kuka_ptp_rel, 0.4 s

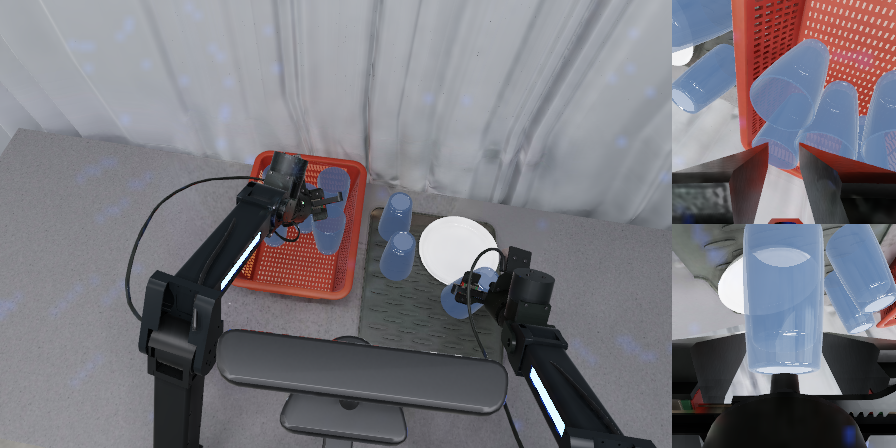R joints -3 86 43 0 -10 11, 397 -244 179, 71 13 -70, 7 97 25, 62. L joints -14 120 98 -33 9 -28, 517 97 193, 48 -29 -83, -10 92 -38, 23. Camera 2 22 1048, 49 3 -87, 10 -100 2

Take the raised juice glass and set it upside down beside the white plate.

R: PTP_REL {A1 -0.25, A2 2.90, A3 -3.06, A4 5.77, A5 5.39, A6 -6.06}
R: GRIP(21.0)
L: PTP_REL {A1 -2.58, A2 5.71, A3 8.70, A4 -6.37, A5 -9.20, A6 1.64}
L: GRIP(22.8)
